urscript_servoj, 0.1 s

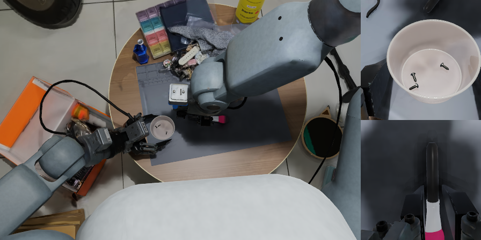R joints -124 -83 61 118 108 -30 6, 303 -65 17, 1 0 -100, 99 -13 1, 18. L joints 79 -29 -1 -122 -24 14 25, 278 48 18, 28 -77 -57, -94 -34 0, 72. Camera 103 15 915, 21 -2 -98, -8 -100 0
servoj([-2.1706, -1.4541, 1.0697, 2.0554, 1.8781, -0.5298, 0.1014]) # right
rq_move(209) # right
servoj([1.3724, -0.5016, -0.0156, -2.1278, -0.4153, 0.2377, 0.4309]) # left
rq_move(75) # left

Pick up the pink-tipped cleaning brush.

servoj([-2.1705, -1.4541, 1.0698, 2.0558, 1.8783, -0.5292, 0.0913]) # right
rq_move(143) # right
servoj([1.3765, -0.4997, -0.0163, -2.1294, -0.4114, 0.2286, 0.4260]) # left
rq_move(18) # left
